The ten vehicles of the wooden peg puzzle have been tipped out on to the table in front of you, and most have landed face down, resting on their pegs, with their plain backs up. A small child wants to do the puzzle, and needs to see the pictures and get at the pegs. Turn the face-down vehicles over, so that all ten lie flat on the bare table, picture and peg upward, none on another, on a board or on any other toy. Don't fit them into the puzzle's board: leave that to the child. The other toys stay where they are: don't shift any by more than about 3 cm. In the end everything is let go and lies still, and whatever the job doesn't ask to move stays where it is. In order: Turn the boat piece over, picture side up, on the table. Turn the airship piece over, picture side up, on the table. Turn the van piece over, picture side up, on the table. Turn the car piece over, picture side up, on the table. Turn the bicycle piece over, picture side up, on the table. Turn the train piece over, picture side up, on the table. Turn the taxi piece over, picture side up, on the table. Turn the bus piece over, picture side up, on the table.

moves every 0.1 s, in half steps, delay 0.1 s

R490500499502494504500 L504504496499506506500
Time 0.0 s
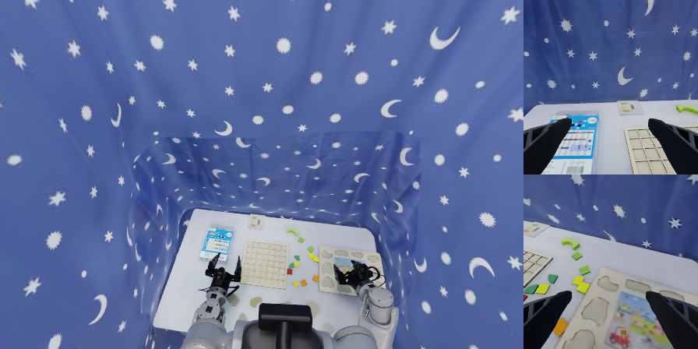C550 R590774352482559579597500523083e573763235 L465770360519524595598501481083e444749220

R480500498503486506500 L507506493497512510500
R463502496505472512494 L513514485494526523500
R449500493510462517494 L518518478493536531500
R443502492510456521487 L517522472492540537500
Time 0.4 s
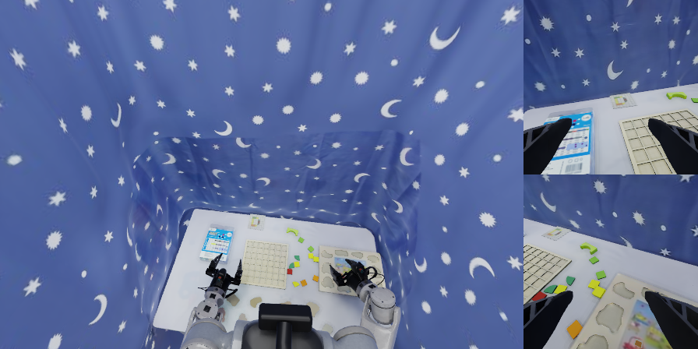C550 R582773351461552576591506542078e576762236 L468773357531531590592514463083e435746222

R437502490510452521487 L519522470490544539500
R435500492510450521487 L521522472490544539500
R431500493510450523489 L521522472490544539500
R431500495512450523487e560490536 L521522472490546539500
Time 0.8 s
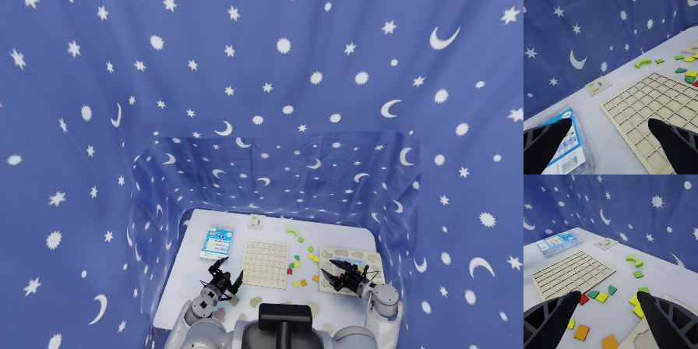C550 R567772349428537559567515573060e584762240 L473778350547549574568533435083e418739229

R431500493512450523489e566486542 L519520472492546539500
R433504491508450521487 L520520474492544539495
R429502493510448523490 L521520472490544539495
R431498495512450523487 L523520472490544537500
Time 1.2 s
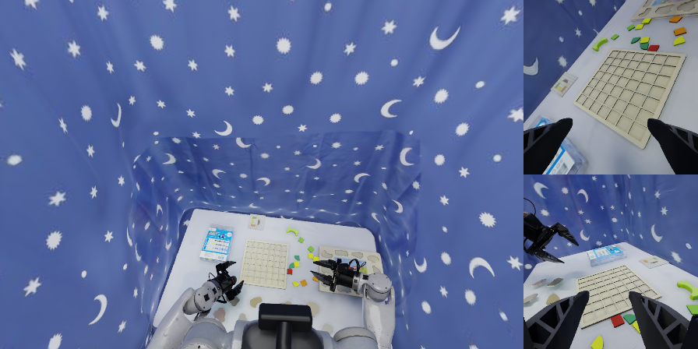C550 R552772346406518530532515593042e594760252 L477783344551568552531542415078e403731244

R433498494510452523491e550480583 L522520474492544537500
R443498496508458519490e566464578 L520520474492544537500
R453506495505462514494 L518520476492542537500
R465506495505474508495 L514520479493540535500
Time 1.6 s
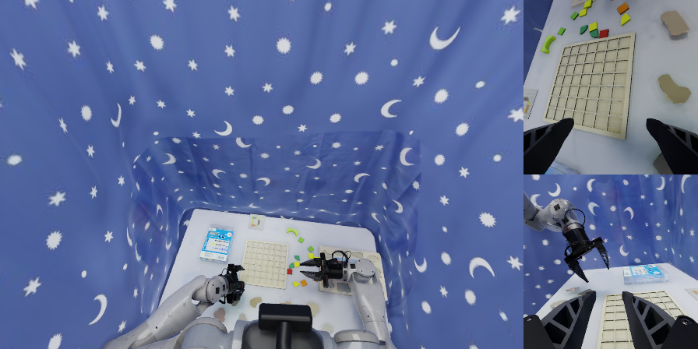C550 R541770345400503503503511599030e601757265 L481787338545583533496539408078e396726262

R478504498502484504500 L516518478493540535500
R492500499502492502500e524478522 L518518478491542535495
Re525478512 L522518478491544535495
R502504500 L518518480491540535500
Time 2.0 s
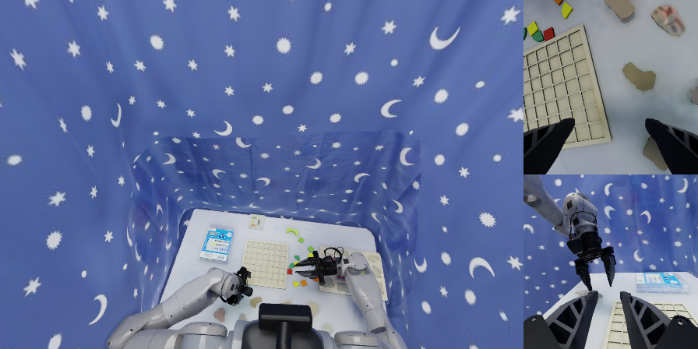C550 R537770345400500493493508599027e606753273 L485793332526596514454525415074e401733281

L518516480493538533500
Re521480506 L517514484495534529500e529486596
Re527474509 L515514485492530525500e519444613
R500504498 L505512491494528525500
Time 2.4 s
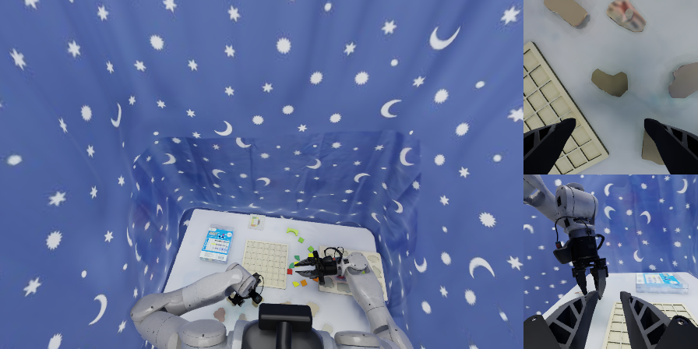C550 R538771345400501492492508599027e609750274 L488796327507600503430507429074e410735299

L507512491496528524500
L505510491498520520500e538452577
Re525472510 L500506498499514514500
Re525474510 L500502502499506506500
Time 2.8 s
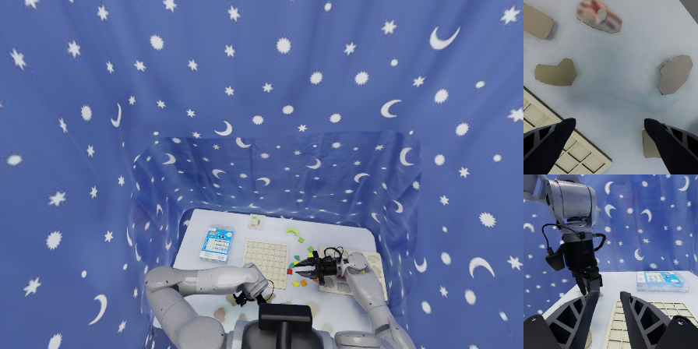C550 R537770345400499493493508599027e610749275 L490798325493600501420495441074e415726315

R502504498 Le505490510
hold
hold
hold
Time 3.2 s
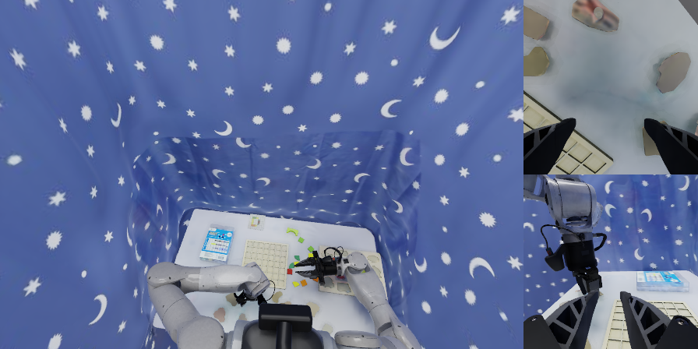C550 R537771344400500492492509599027e612747275 L490798325493600500419494441074e417724317

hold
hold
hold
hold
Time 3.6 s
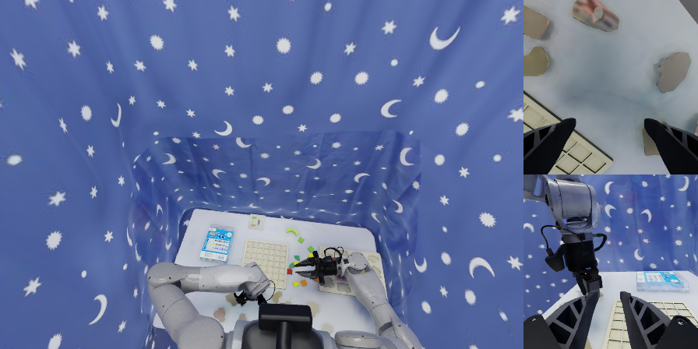C550 R537771345400500492492508599027e613746276 L490798325493600500419494441074e417725317

hold
R509500511 L516502500500504500500
R518500520 L530504503
R527498533 L561510508500508498500
R534500543e498486544 L588514514502512496500e580496556
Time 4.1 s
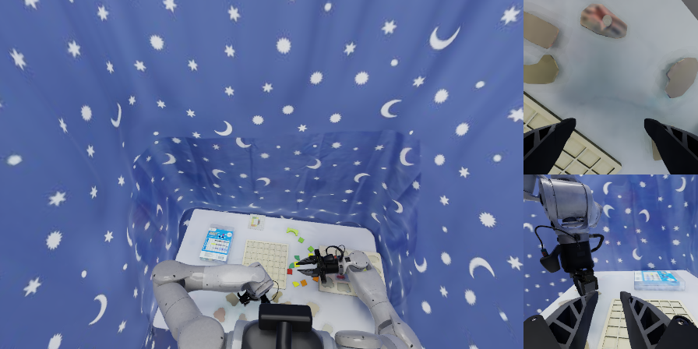C550 R540771347400501492492508599027e612746278 L495799325493600500418495444074e422725320

R535498545e500482544 L598514515502514496500e592488557
R532502537498500498500 L594514519502514498500
R520500524 L569512511500510500500
R513504513 L543508508500506500500
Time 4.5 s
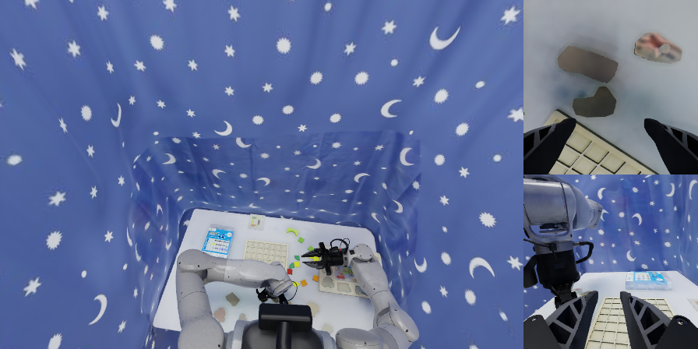C550 R546770355400499493493509599027e612742286 L515802328496600502412498452074e438725329

R504502504 L518504504e521480514
L504502500e509478511
L498500504
hold
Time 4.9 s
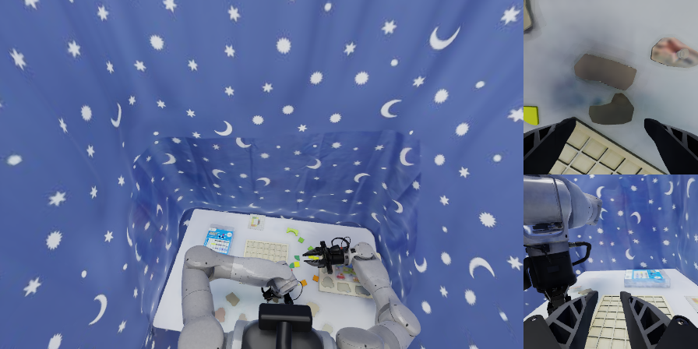C550 R548771357400500493493509599027e614740289 L519802328496600502411497454074e443724332

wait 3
L498506500
L498512500500500498500
L498520500498500496500
L496528502e496484504
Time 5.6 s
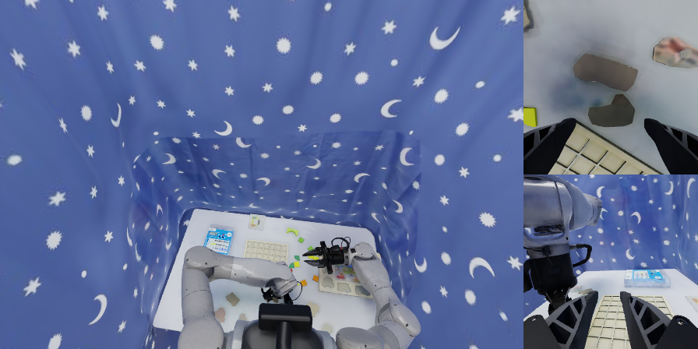C550 R548771356400500493493509599027e614739289 L519804328498600501411499454074e443724332

Re509486505 L496528502498500496500e501480508
Re509484507 L497524506
L496518500
L498512498
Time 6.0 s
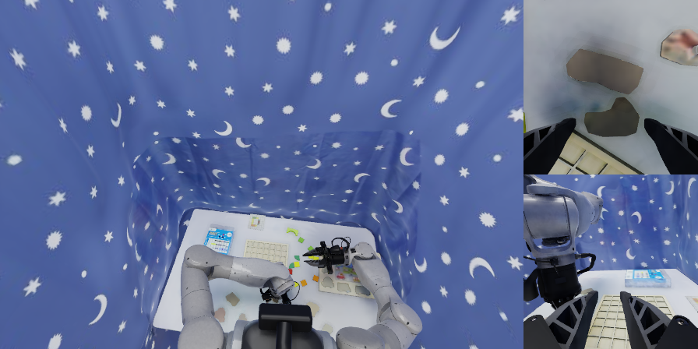C550 R548771356400501492493509599027e614738289 L518810329500600500412500453074e443722332

L500506500500500500494
L500504500500500500494e507486507
L502502500500502500487e507486507
Re507486505 L498500502502502500487
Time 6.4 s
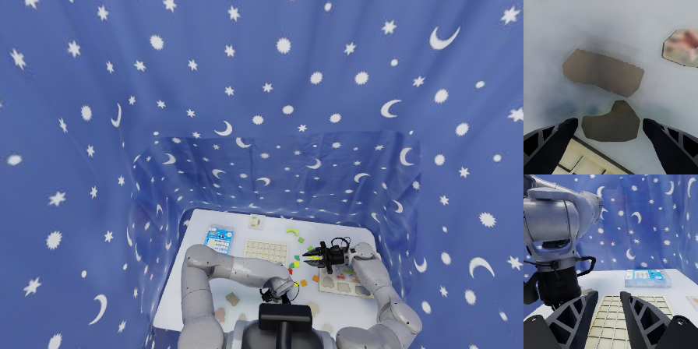C550 R547771356400500492493509599027e615738290 L519810328500600500412500453066e443722332

Re507488505 L498500500500500500487
L500500500500500500487
L500490500500500500489
L500482500500500500494
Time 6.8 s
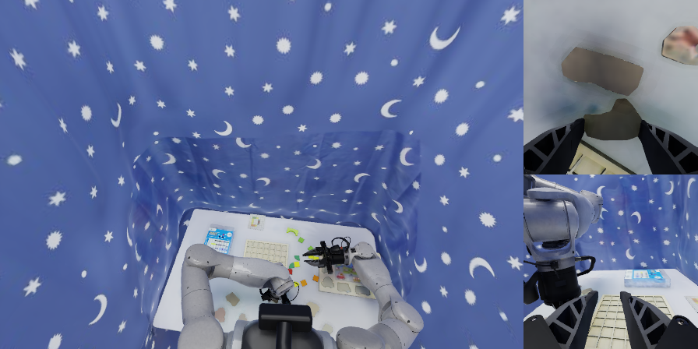C550 R548771357400501493493509599027e615737290 L518810329500600500411500454050e442721332

L500462502501502492494
L500448504502504484494
L501446506505510465504
Re507486507 L501450508507514453500
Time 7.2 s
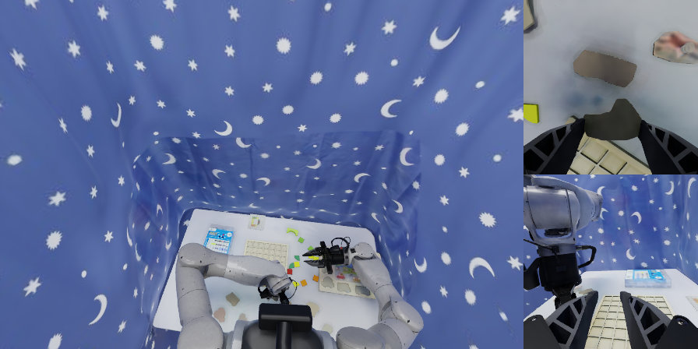C550 R547771356400500492493509599027e615736290 L519801330514599502411513457050e432718328

Re507484507 L497454506507514445500
L500454504506516441500
L495456507506514441500
L495458509508514441500
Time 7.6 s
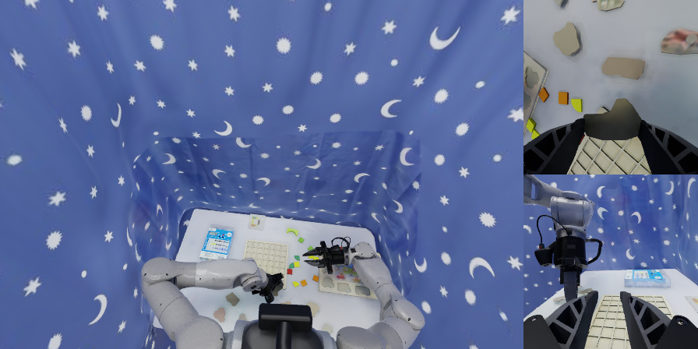C550 R548771356400500493493509599027e616735291 L518792332554584503420552469050e411716314

L493460511508514441500
L491462511506514443500
L489464513507514445500
Re505486508 L489464513507514445500
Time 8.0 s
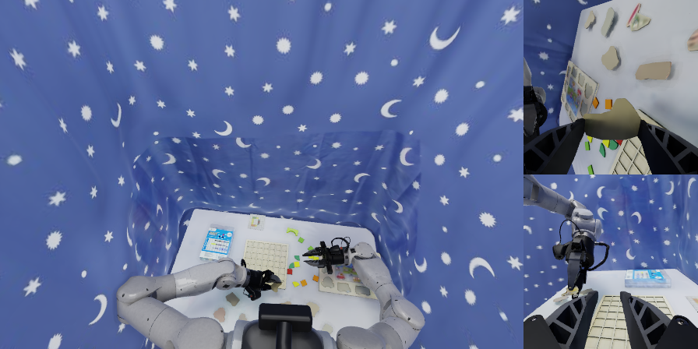C550 R547771356400500492493509599027e616735291 L518783334582557500444581480050e401715301

R485502491e506488503 L489468515505512447500
R470504481500498502500 L487470515505512449500
R438502458501492506500 L489470515505512451500e519544508
R414506442499490506500 L489472515505510453500e525550512
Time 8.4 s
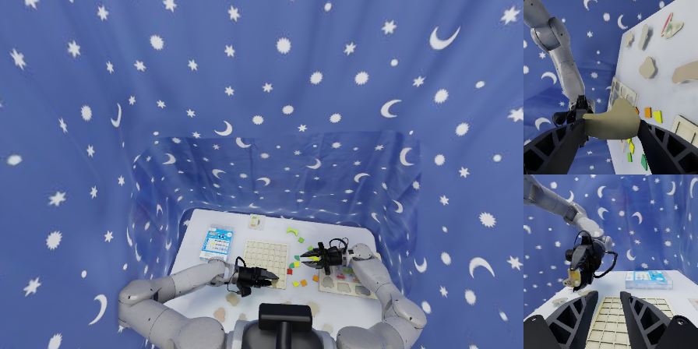C550 R541771353400499492492508599027e617734290 L517774336598516490483598489050e402720301

R401506433499490508500 L491474515504510455500
R403504433499490508500 L493476513504510459500
R425502449499492506500 L493482513503506472500
R450500465498494504500 L495490509502504482500
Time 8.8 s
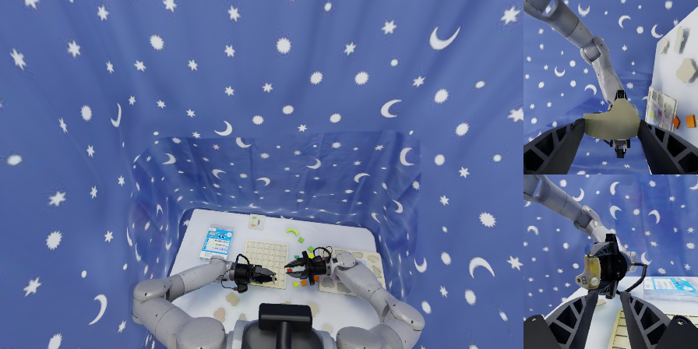C550 R523772342401495486485508599027e616736288 L515768338598487483512599493050e408728304

R478500482 L499494506501502490500
R491498491 L500500504
R498500496
R498500496
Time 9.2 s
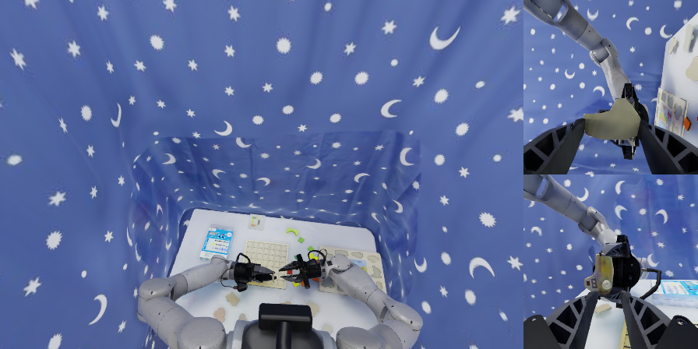C550 R521772340401495485484508598027e616737288 L515768338597483483516598493050e410730305

hold
hold
hold
hold
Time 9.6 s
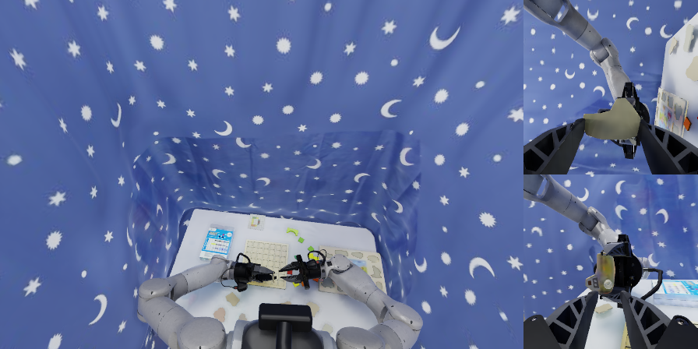C550 R521773340401494485484509598027e616737288 L515768338597483483516598493050e410731305

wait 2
R496498500
R490494501500498500500
R482492498
R476490496500494500500
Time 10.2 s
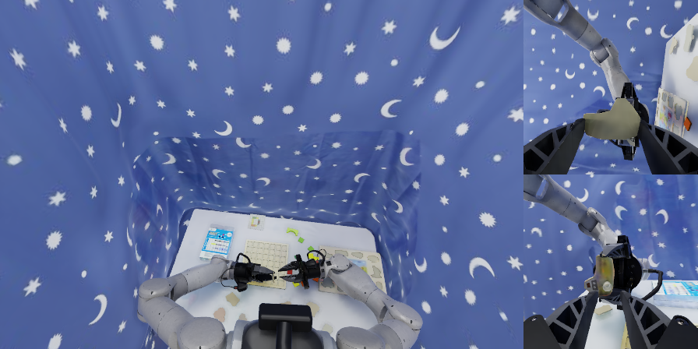C550 R519772340401494484484509598027e615737289 L515768338597483482516598493050e410731305

R475492494
R478494496
R484498498
R490498497
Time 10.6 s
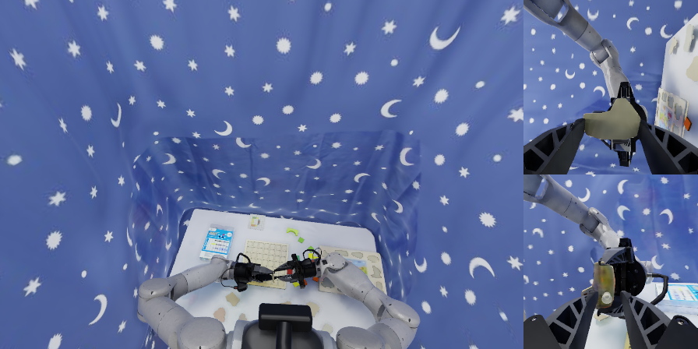C550 R515770339402494482482509598027e614738290 L515768338597483482516598493050e410731305

R494500499500498500494
R496500498500498500494
R498502498500500500487
R500502500500500500488
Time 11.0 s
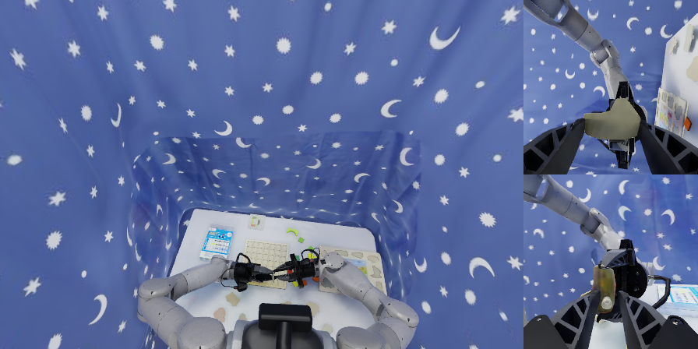C550 R514770339402494482481508598017e614738291 L515768338597483482516598493050e410731305

R500502498500500500490
R500502498500500500493
R500502500500500500494
R500502500500500500495
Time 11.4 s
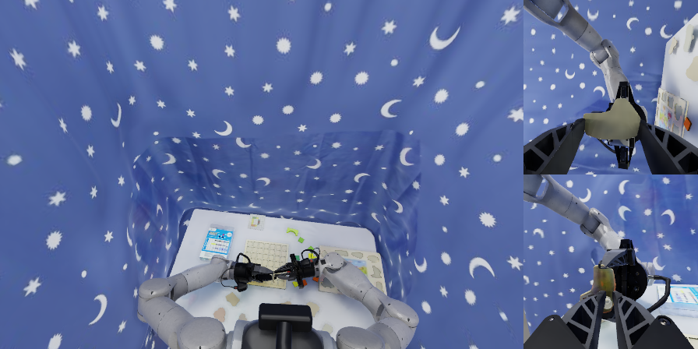C550 R514770339402494482481508598010e614738291 L515768338597483482516598493049e410731305

R500502500500500500495
R500502500500500500504 L500500500500500500520
L498500500500500500520
R508502499502498498500 L492502499500500504500
